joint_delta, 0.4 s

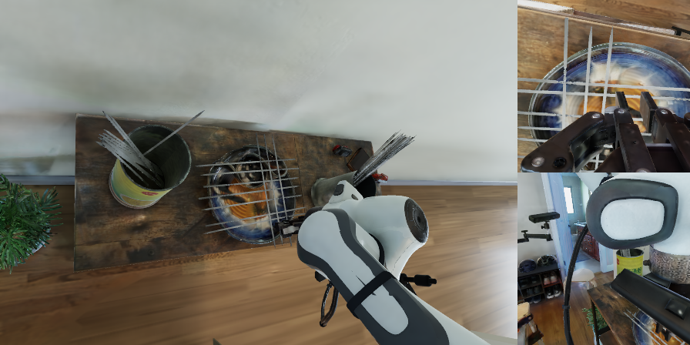R joints -23 9 -5 -135 11 146 -46, 464 -236 135, 6 5 -100, -16 99 4, 19. Camera 447 197 769, 20 -51 -84, -12 -86 49

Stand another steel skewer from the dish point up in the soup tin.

R508587487518484569552501
